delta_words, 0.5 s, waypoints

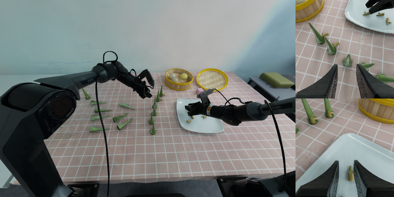R 244 463 377, -39 61 69, 87 -1 50, 22. L 6 382 404, 62 76 17, 25 2 -97, 29. Camera 515, 0 72 69, 100 0 0

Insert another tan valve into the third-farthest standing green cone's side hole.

R right 12 down 11 near 5 tipnear 1 cw 2 tipright 1 open 1 L left 2 down 29 near 3 tipnear 2 ccw 1 tipleft 2 open 1
